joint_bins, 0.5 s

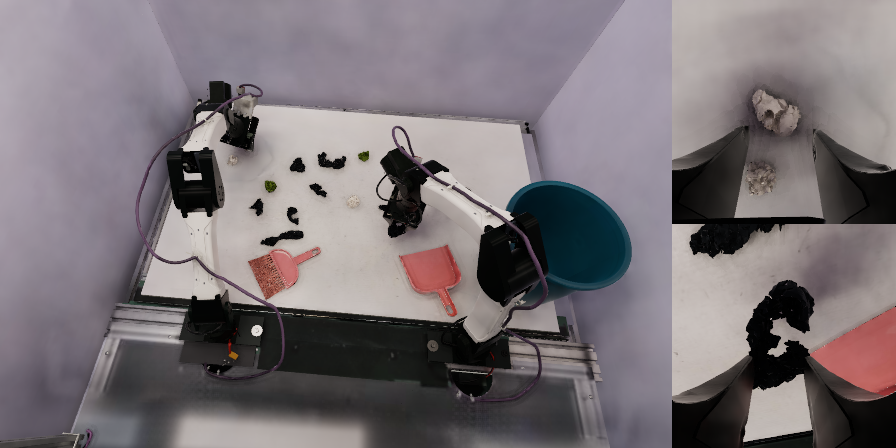R joints 33 103 79 -55 12 50, 302 -125 85, 26 -8 -96, -32 -95 -1, 37. L joints 7 143 123 -40 12 19, 572 364 30, 52 -12 -85, -24 -97 0, 50. Camera -161 19 947, 46 3 -89, 8 -100 1

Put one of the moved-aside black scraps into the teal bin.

118 98 147 98 129 100 105 116 116 128 123 123 114 176
